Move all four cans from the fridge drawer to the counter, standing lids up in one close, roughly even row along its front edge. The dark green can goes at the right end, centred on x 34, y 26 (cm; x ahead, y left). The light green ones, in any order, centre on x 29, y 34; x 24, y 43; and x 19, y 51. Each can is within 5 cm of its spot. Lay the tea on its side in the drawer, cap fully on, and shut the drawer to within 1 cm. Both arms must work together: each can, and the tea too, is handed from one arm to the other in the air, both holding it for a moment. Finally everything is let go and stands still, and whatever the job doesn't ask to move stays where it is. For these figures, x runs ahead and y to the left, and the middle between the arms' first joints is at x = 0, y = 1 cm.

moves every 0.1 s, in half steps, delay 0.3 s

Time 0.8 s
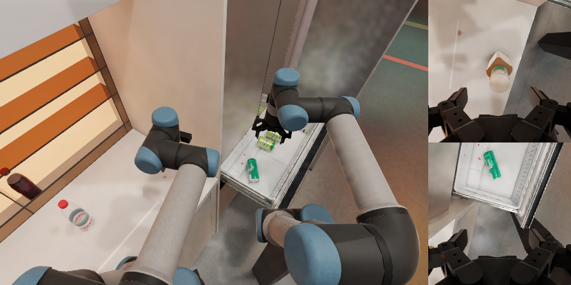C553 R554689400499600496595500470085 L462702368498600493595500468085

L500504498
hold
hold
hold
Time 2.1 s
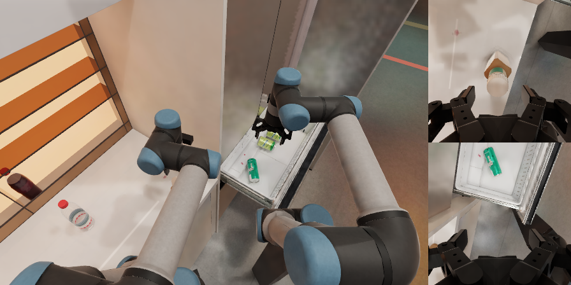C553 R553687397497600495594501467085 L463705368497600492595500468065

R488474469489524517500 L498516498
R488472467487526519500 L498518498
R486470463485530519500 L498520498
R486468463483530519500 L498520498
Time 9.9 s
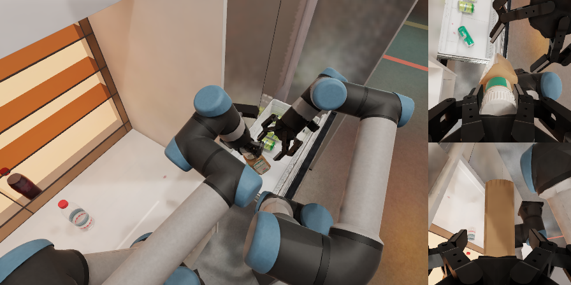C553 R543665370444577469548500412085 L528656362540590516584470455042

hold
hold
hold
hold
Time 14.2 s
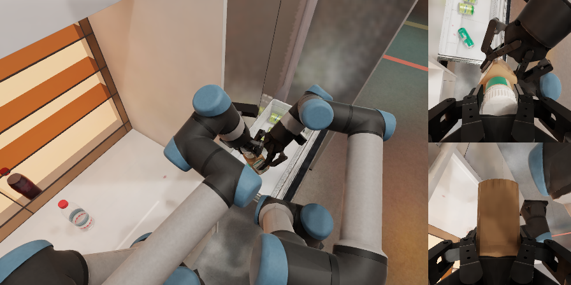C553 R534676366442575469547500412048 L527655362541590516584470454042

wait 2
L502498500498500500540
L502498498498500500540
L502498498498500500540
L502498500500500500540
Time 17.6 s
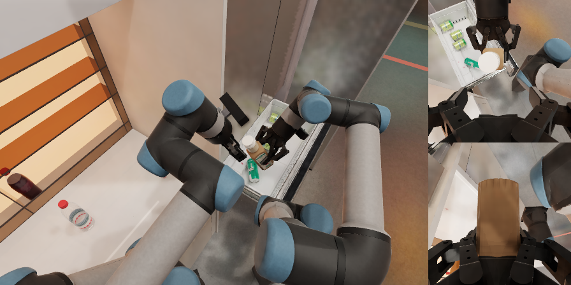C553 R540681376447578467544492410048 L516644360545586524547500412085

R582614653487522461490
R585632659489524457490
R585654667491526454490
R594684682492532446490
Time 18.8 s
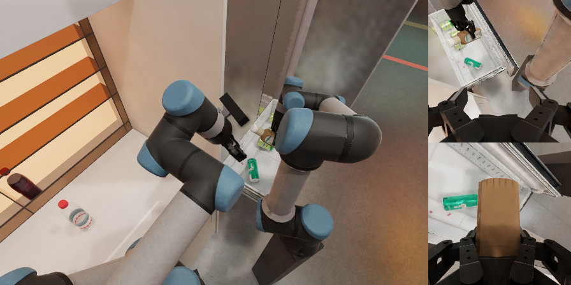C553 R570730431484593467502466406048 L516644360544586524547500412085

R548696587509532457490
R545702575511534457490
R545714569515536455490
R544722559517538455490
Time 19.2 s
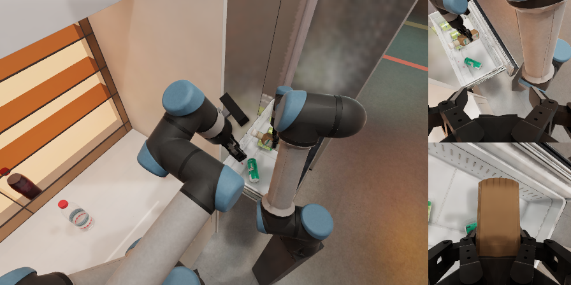C553 R578757446499595470481470406048 L516644360544586523547500412085

R539714546519536457490
R534698532519534461490
R529674520518530465490
R523648511516526471490
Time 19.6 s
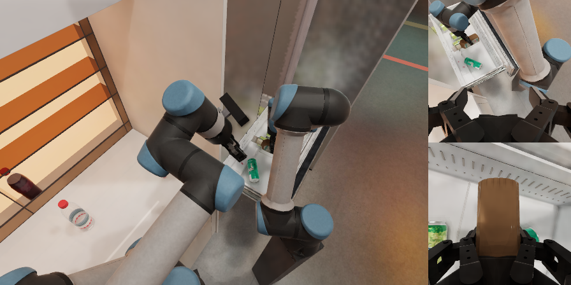C553 R584782454512596474463480409048 L516644360544586523547500412085

R518618505514520475490
R512584501511514483490
R506554502507510489490
R504530502504506494490
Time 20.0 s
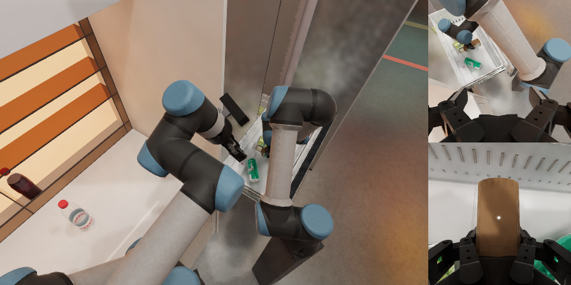C553 R588804457523595479449493414048 L516644360544586523547500412085

R500514502
R500506502
hold
R500514502
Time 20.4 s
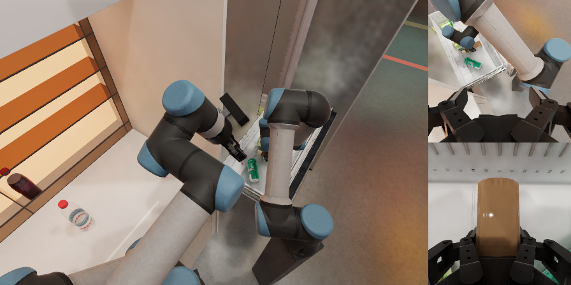C553 R589811457528594480445499417048 L516644360544586523547500412085

R500524502
R500534502
R500542502
R500546502
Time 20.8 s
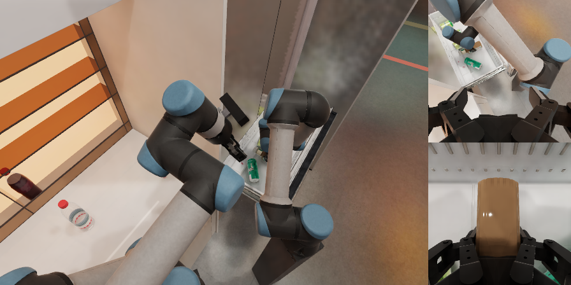C553 R589812457528594480444499417048 L516644360544586523547500412085

R500536500500498500525
R500526500500498500525
R498516500500498500525
R498508500500500500525
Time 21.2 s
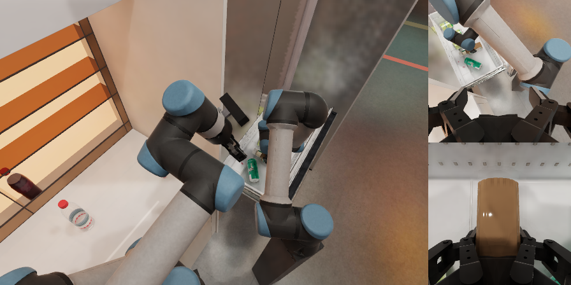C553 R589817457528594480444500417048 L516644360544586523547500412085

R498506500500500500522
R500502500500500500508
R500490500
R500476500
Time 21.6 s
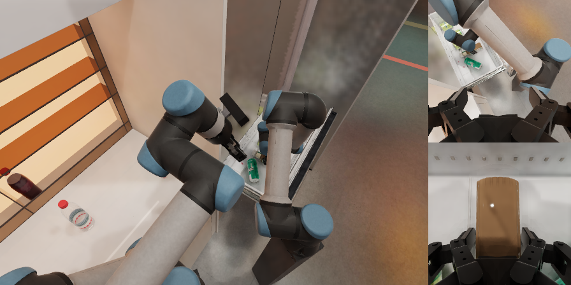C553 R589819457528594481444500417069 L516644360544586523547500412085

R500438500500500500512
R500404500500500500512
R500390498500500500512
R500388498500500500512
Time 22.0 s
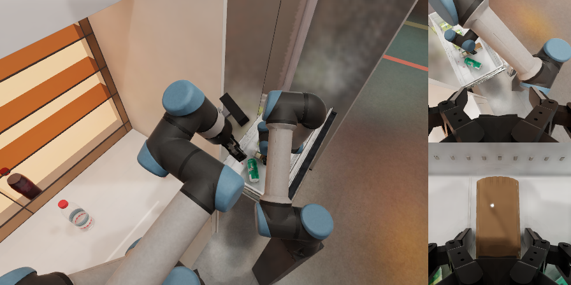C553 R589819457528594481444500417073 L516644360544586523547500412085

R500406498
R500422498
R500446498
R500464498
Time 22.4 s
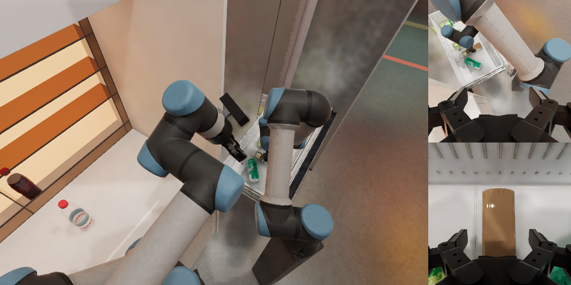C553 R589808457528594481444500417085 L516644360544586523547500412085

R500478498
R500486498
R500492498
R500496498
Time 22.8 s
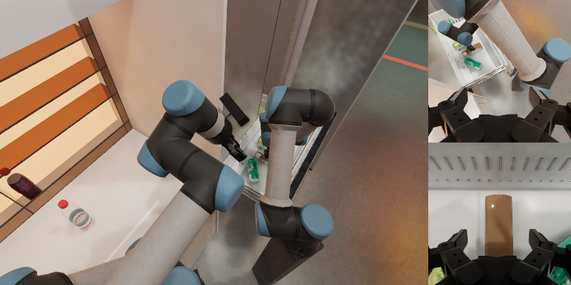C553 R589801457528594481444500417085 L516644360544586523547500412085

hold
hold
hold
hold
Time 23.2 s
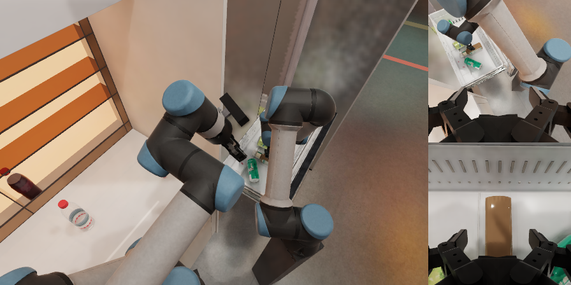C553 R589799457528594481444500417085 L516644360544586523547500412085

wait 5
R497506514500498506500
R488508557505492520500
R477510614511486539500
R469504670518478557500
R468494707524472567500
R472484712528470566500
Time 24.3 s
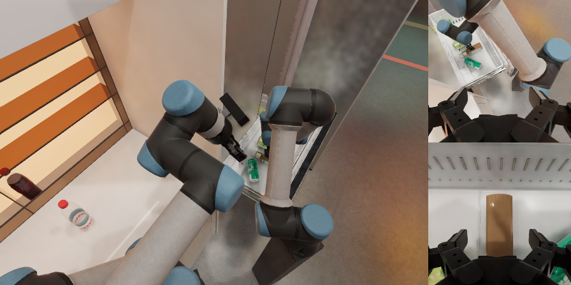C553 R588800459526595482445499416085 L516644360544586523547500412085

R480478680526474554500
R488480627521480539500
R495486576514488523500
R499490542507494514500
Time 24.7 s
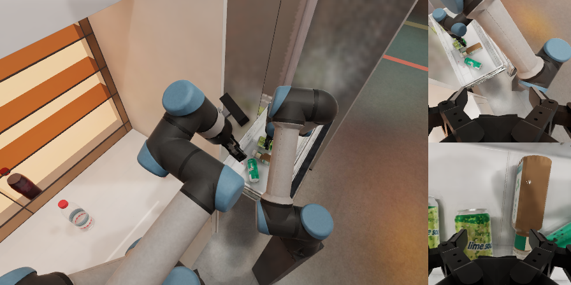C553 R584800481503600491455494411085 L516644360544586523547500412085

R501494520504498506500
R503496510
R502498504
hold
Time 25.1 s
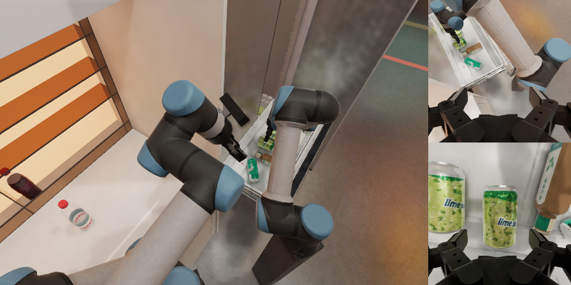C553 R583798493491600498462495408085 L516644360544586523547500412085

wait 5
R498512498
R496524494502502496500
R493534492502504494500
R489542489503506492500
R487546487503506492500
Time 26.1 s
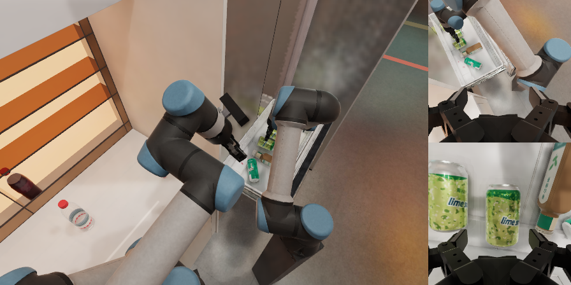C553 R583798494490600499462495408085 L516644360544586523547500412085

R487548485503506490500
R489542487503504492500
R491542489502504494500
R491544491
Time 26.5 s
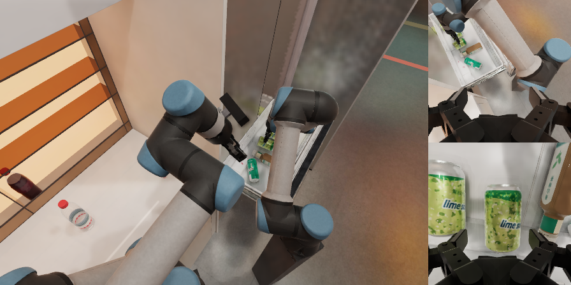C553 R583802493493600501460498409085 L516644360544586523547500412085

R493548492
R494550494
R494552496
R494552498
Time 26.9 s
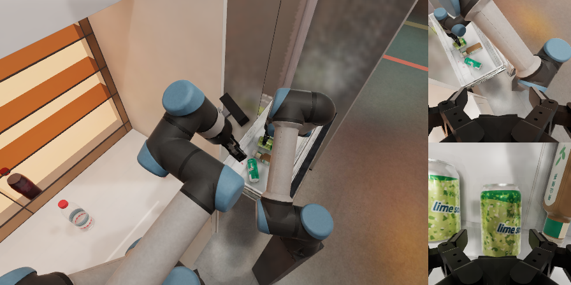C553 R582807492496600502458500409085 L516644360544586523547500412085

R494552500
R496544500
R496532500500498500460
R496522500500498500460
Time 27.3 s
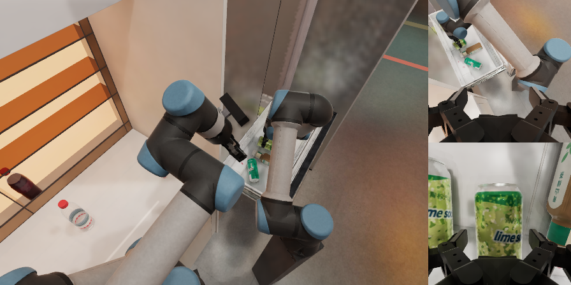C553 R581813492496600502458500409085 L516644360544586523547500412085

R496512500500498500460
R498506500
R498502500500500500460
R498500500500500500460
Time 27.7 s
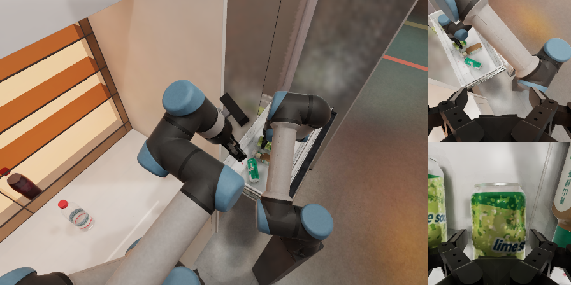C553 R581818492496600502458500409079 L516644360544586523547500412085

R498498500500500500460
R498498500500500500460
R502484496
R508472493
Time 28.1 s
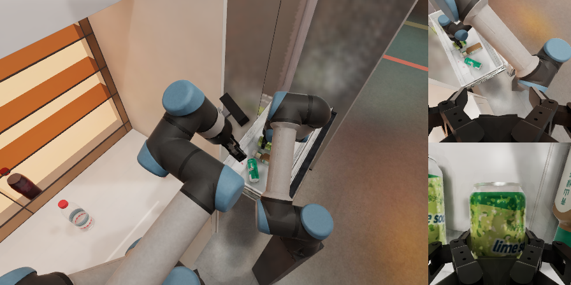C553 R581818492496600502458500409063 L516644360544586523547500412085

R517440487498504502490
R529412482498508504490
R540378475494516506490
R550350469493524511490
R554332464489534515490
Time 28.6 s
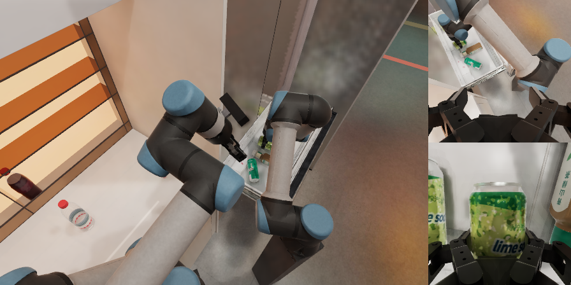C553 R582816491496600501458500409063 L516644360544586523547500412085

R544364471491530513490
R544360467489536515490
R538360461485542515490
R535348454481548519490
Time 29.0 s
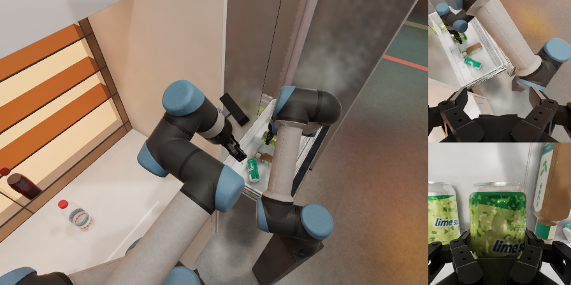C553 R587800488492600499450495413063 L516644360544586523547500412085

R526342440479554519490
R517338429477556520490
R503340418473558520490
R490344408471558520490
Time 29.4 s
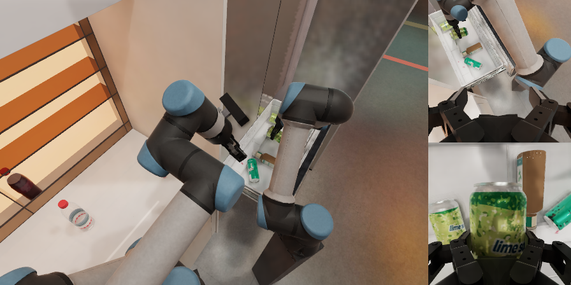C553 R591784484485599495438487423063 L516644360544586523547500412085

R477350399469558520490
R467356392469558518490
R456364387467558516490
R450370381467556516490
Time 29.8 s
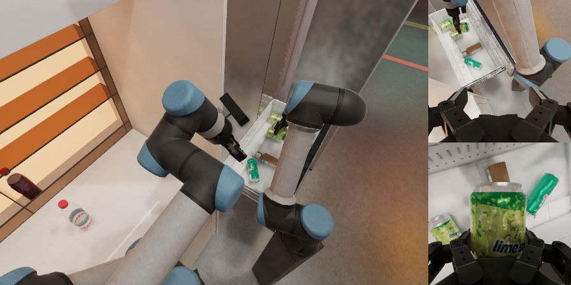C553 R592766475475596489423474442063 L516644360544586523547500412085

R442378378465556514490
R436382374463554514490
R429388372461554515490
R425392371459554513490
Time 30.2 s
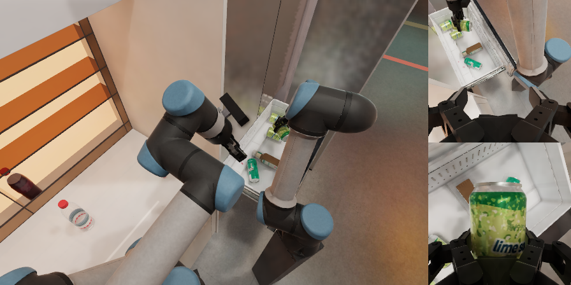C553 R587749462465592483415461465063 L516644360544586523547500412085

R423396371459552513490
R421398371457552511490
R421400371457550511490
R419400369454550509490
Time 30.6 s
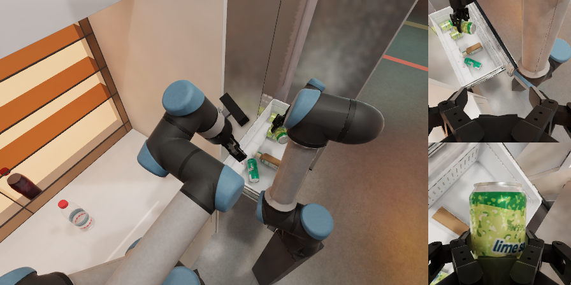C553 R579736447455587478412453492063 L516644360544586523547500412085

R419402369453548509490
R419402369451546509490
R419402369450546507490
R419402369448544507490
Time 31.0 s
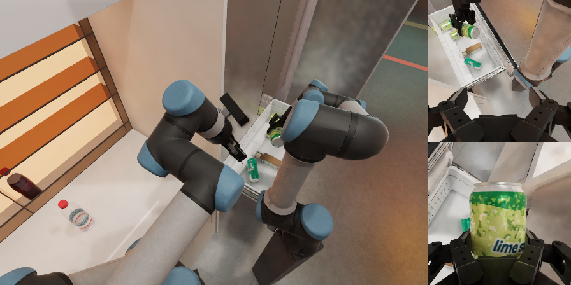C553 R569724432447580473415450518063 L516644360544586523547500412085

R419402369448544505490
R419402371446542506490
R419402371446540506490
R419402371444538504490
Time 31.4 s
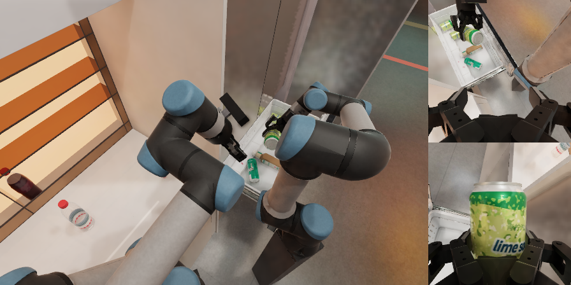C553 R559713417439572468423454544063 L516644360544586523547500412085

R419402371444538504490
R419402369442536502490
R417400367442534502490
R437424398456526501490
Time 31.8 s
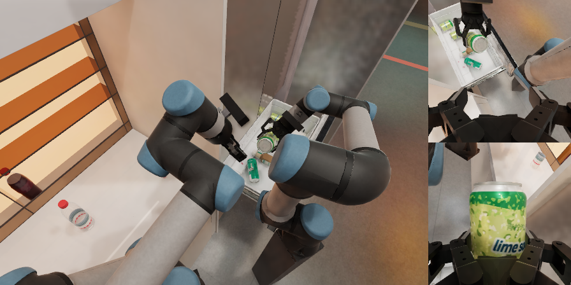C553 R550701402431563464433465565063 L516644360544586523547500412085

R435424394456524501490
R431420390460520501490
R424410379460520501490
R422404383466516500490
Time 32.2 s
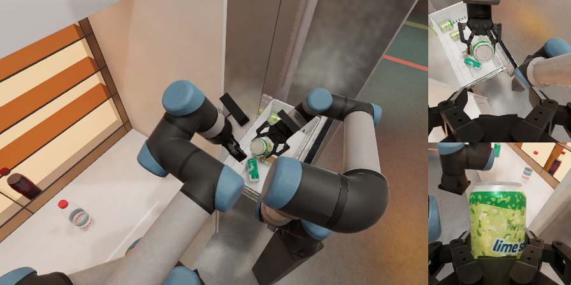C553 R541690387426554460443481580063 L516644360544586523547500412085

R425402391472514502490
R434410414480510501490
R443418434488506501490
R457434455492504501490
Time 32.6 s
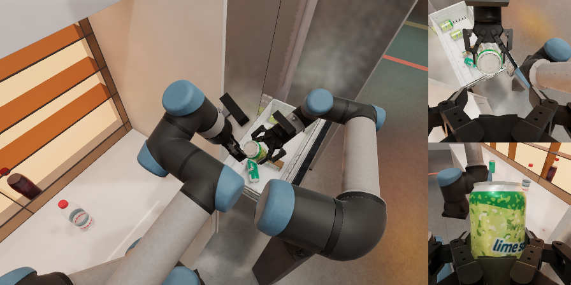C553 R532679374422547458450494586063 L516644360544586523547500412085

R468448468
R479464479
R487478487
R491486493
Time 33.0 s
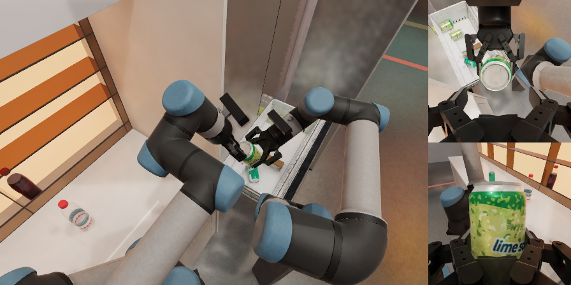C553 R526670366421544457452500588063 L516644360544586523547500412085

R496492496
R498496496
R498498498
hold
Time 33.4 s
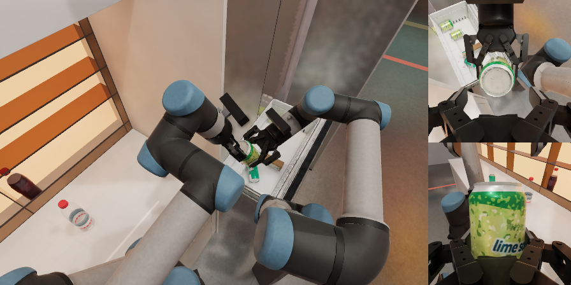C553 R524666364421543457453500588063 L516644360544586523547500412085

hold
hold
hold
hold
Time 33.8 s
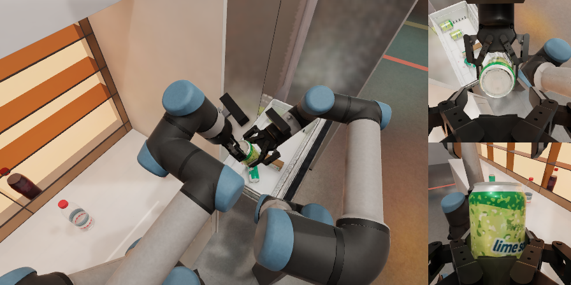C553 R523666364421544457453500588063 L516644360544586523547500412085

R492490495
R483480491
R475466486
R469454482
R469450482
R471448484
R473450486
R477454487
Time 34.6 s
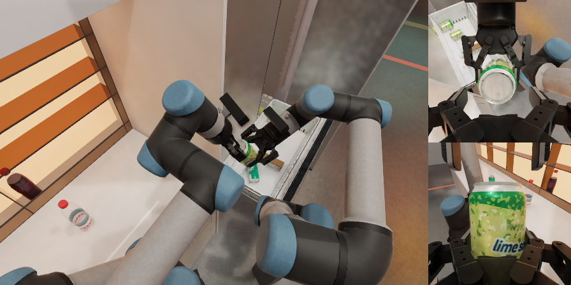C553 R521663362421544457453500588063 L516644360544586523547500412085

R479460489
R481464491
R487474493
R492484495
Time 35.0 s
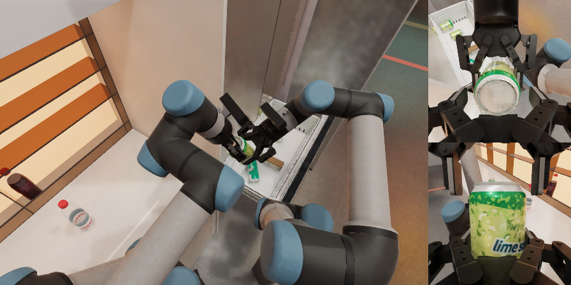C553 R517657360421544457453500588063 L516644360544586523547500412085

R496490498
R498496498
hold
hold
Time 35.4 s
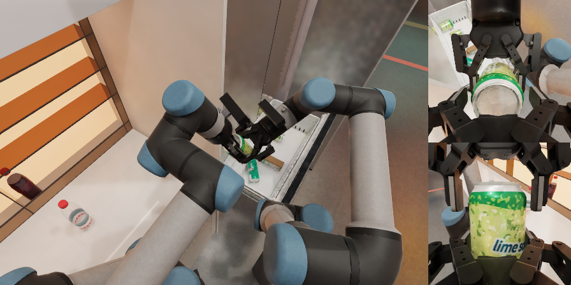C553 R516653359421544457453500588063 L516644360544586523547500412085

L500500500500500500460
L500500500500500500460
L500500500500500500460
hold
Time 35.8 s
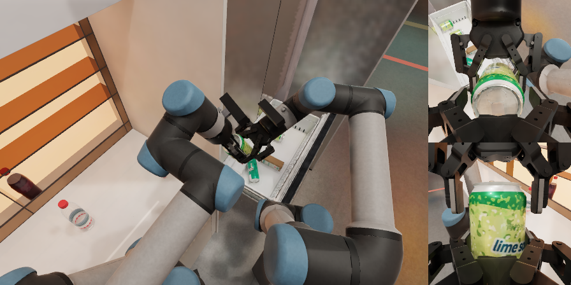C553 R515653359421544457453500588063 L516644360544586523547500412085

L500500500500500500460
L498498502500500500460
L498498502500500500460
L498498502500500500460
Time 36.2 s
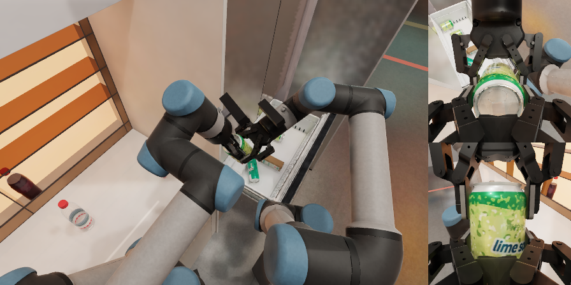C553 R515653359421544457453500588063 L516644360544586524547500412063

hold
hold
R500500502500500500523
R502500502500500500523
R502500500500500500523
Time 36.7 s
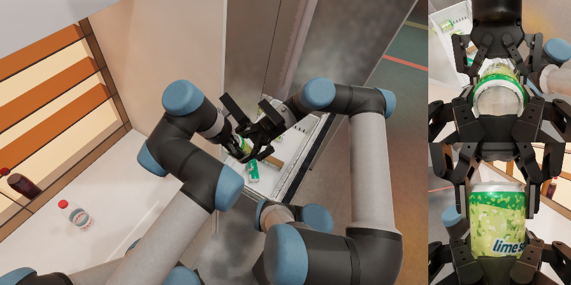C553 R515653359421543458453500588063 L516644360544586524547500412063

R502500500500500500523
R517488509500500500520
R533476516500500500505
R550462527
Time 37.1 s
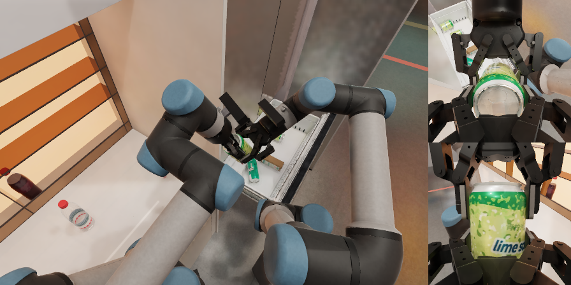C553 R515653359420543458453500588073 L516644360544586524547500412063

R564452534
R554460528
R540472521
R523484513
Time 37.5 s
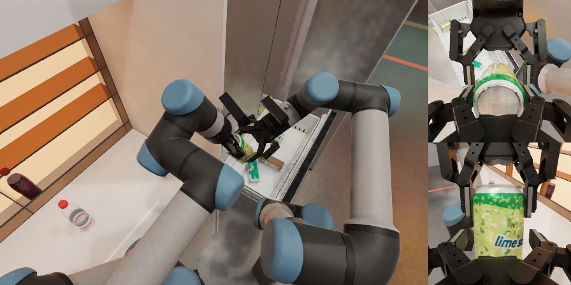C553 R518650361420544458453500588085 L516644360544586524547500412063

R513492507
R506498504
R502500504
R502500502
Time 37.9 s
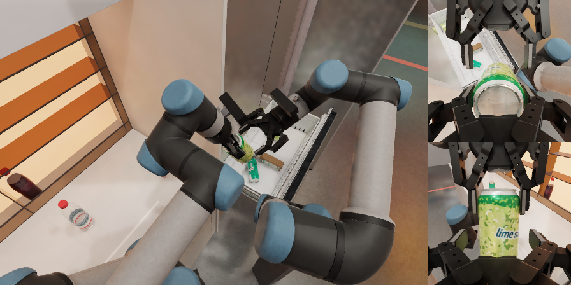C553 R524646364420544458453500588085 L516644360544586524547500412063

L494504502500500502490
L479516511500498504490
L452534525503496508490
L418556539505494514490
